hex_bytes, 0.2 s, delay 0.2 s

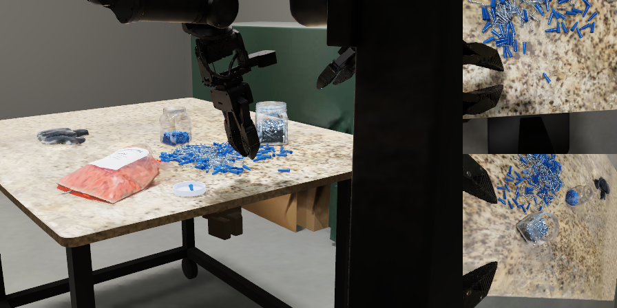R 239 230 1547, -53 76 37, 57 0 82, 95. L 29 324 1256, 23 96 12, 54 -2 -84, 26. Camera 382, 0 25 97, 100 2 0

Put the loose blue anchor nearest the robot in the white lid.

80080080080080080000091779C84E7577FDABEB61
